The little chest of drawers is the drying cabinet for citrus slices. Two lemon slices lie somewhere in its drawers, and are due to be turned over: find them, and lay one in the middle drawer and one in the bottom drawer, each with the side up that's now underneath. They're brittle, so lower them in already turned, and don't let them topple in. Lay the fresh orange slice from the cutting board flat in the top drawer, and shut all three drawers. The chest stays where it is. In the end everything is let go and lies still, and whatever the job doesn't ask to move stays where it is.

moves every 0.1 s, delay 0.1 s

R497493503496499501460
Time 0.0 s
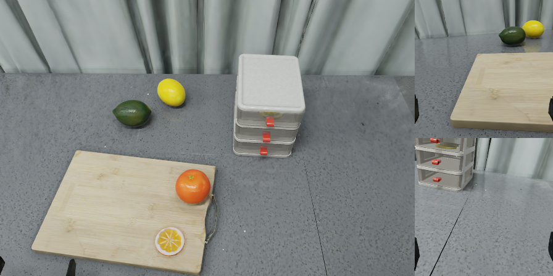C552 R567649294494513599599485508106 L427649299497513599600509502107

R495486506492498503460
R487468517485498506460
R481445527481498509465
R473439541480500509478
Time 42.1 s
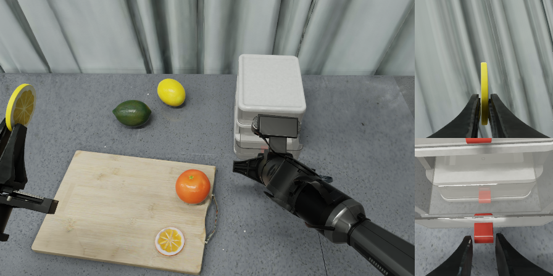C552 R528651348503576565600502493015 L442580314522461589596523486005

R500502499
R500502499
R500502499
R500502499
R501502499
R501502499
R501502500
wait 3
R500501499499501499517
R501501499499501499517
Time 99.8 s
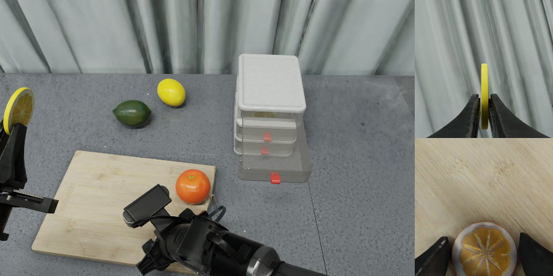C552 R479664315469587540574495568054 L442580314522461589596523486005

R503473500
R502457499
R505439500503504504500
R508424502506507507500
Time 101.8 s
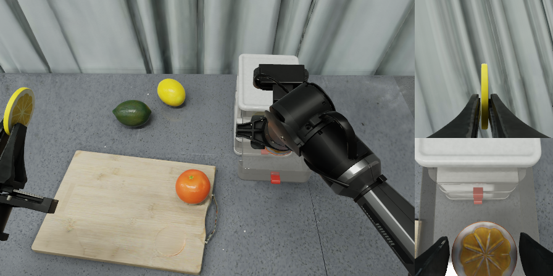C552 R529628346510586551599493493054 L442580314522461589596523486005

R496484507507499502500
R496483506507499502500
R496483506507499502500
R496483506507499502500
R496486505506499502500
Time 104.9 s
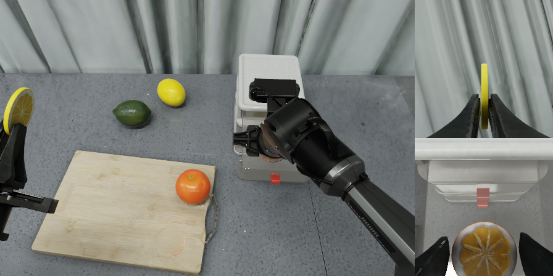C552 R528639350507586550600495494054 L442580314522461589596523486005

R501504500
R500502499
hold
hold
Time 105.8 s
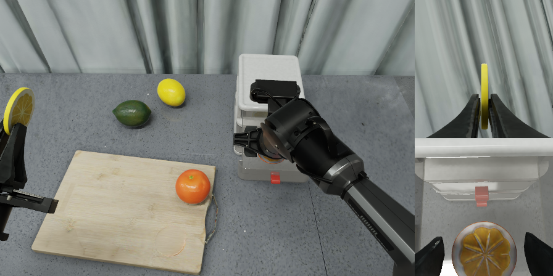C552 R529640350507587548600496493062 L442580314522461589596523486005

hold
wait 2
R501495501
R501490500
R501472497503500500500
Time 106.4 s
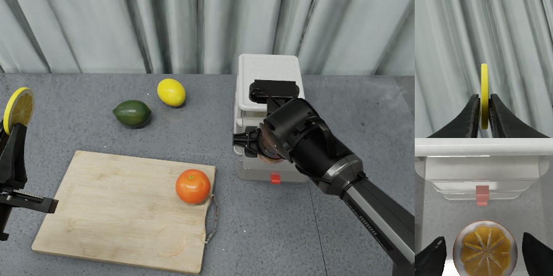C552 R528639350508587548600495493060 L442580314522461589596523486005

R501457494506499500500
R500456473511499501495
R499460452515499502495
R498478437516499504492
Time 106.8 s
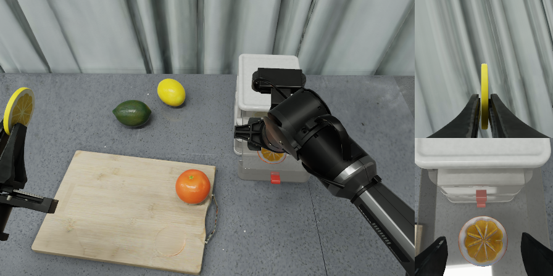C552 R528627342508583555600495493055 L442580314522461589596523486005

R495493433516499506492
R496522457511500504492
R497543482507500503492
R498544510504500500492
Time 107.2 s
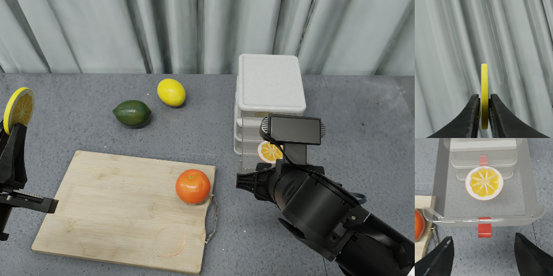C552 R527629324504576565600501492045 L442580314522461589596523486005

R497534524502499499494
R499518539
R501512548
R502506556
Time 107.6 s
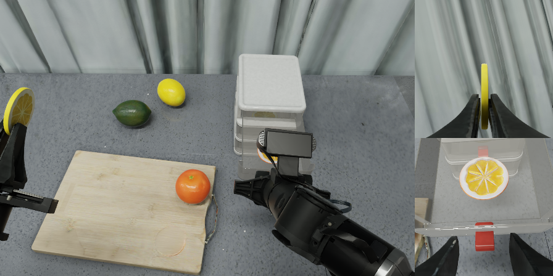C552 R527638331504574567600502491038 L442580314522461589596523486005

R501502559
R501501560
R501500561
R500500547
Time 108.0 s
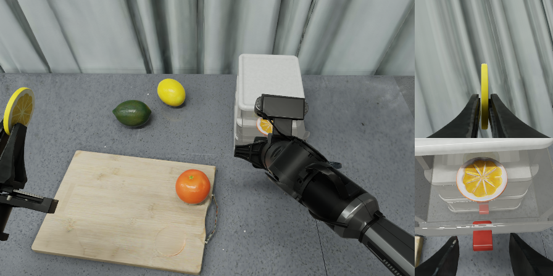C552 R529639350506575566600500491038 L442580314522461589596523486005

R500499534
R499497522
R499495517502498501500
R499495512502499502500
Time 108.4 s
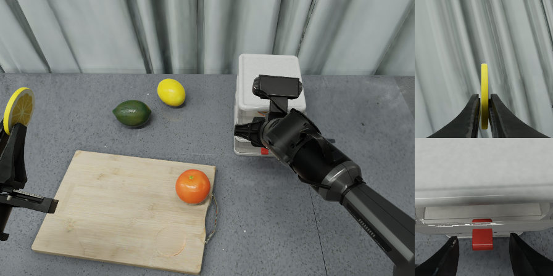C552 R529640360506575565600499492038 L442580314522461589596523486005

R499495509
R499495506
R499495505
R500495504
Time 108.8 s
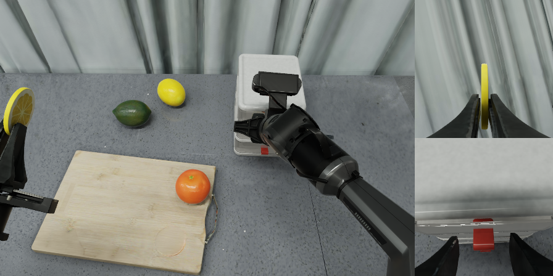C552 R529640362506576565600500492038 L442580314522461589596523486005

R500494504
R500494504
R499495503
R498495502
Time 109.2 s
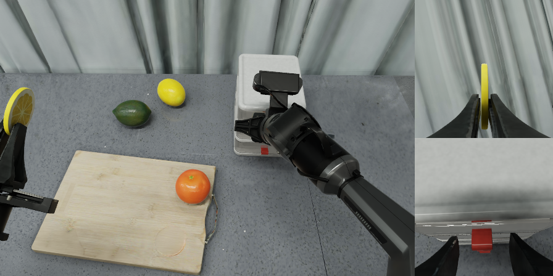C552 R529640363505575565600500492038 L442580314522461589596523486005

R498496501
R499497501
R499498500
R499498500
R500498500
hold
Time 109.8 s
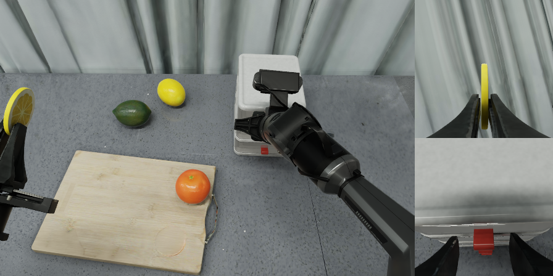C552 R529640363504575566600501492038 L442580314522461589596523486005

hold
R500499493
R499499486
R499511473501500500500
R498522464502500499500
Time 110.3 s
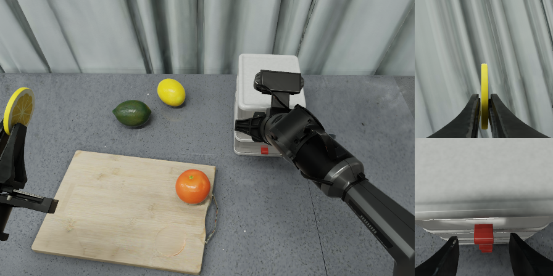C552 R529639361503574567600502493038 L442580314522461589596523486005

R498541473503500499500
R498553487505501499500
R500554497505501499500
R501550499504501498500
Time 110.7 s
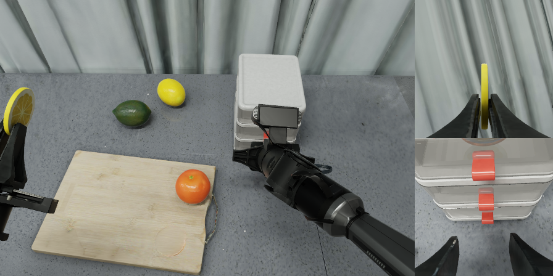C552 R528650353503570571600503493038 L442580314522461589596523486005

R502539499502501497500
R503530498500502497500
R506520498499502496500
R508514498498503496500
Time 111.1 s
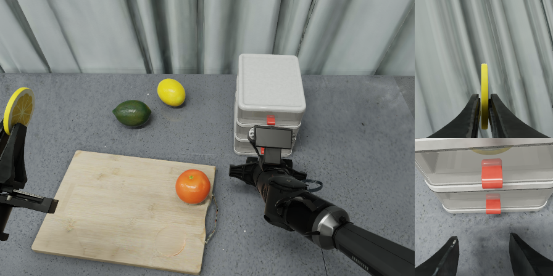C552 R526659354500566575600505495038 L442580314522461589596523486005

R509512498498503495500
R510512498498504495500
R510512497498504495500
R511512497497504495500
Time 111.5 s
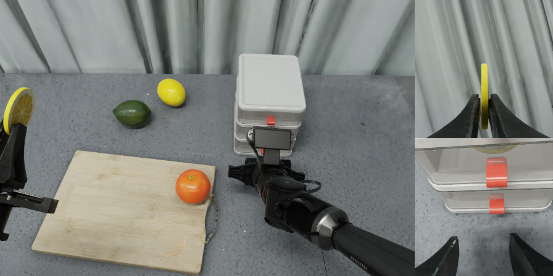C552 R526659354499566575600506496038 L442580314522461589596523486005

R509510497498504495500
R508506498499503496500
R505503499499502498500
R503501500
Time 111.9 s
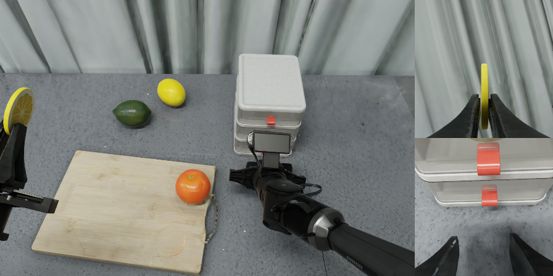C552 R527662353503567574600502494038 L442580314522461589596523486005

hold
hold
R502502505
R503503510498500500500
R504503519497500500500
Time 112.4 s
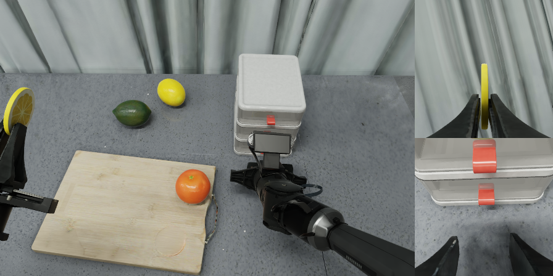C552 R528663353504568573600501493038 L442580314522461589596523486005

R503502525
R500500523
R499498519
R496495513
